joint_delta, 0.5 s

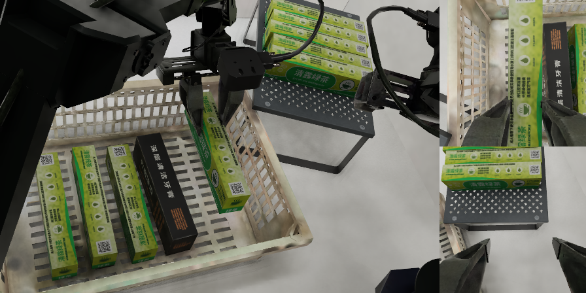R joints 29 -35 51 -34 51 62, 265 -242 253, 59 -15 -80, -27 -96 -2, 69. L joints -36 29 -8 -20 86 141, 299 -11 162, -42 -11 -90, -13 99 -6, 26. Camera -118 201 713, 54 -31 -78, -18 -95 26

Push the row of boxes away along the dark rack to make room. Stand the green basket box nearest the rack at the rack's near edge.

R561438519496578523500 L502476486501516490474
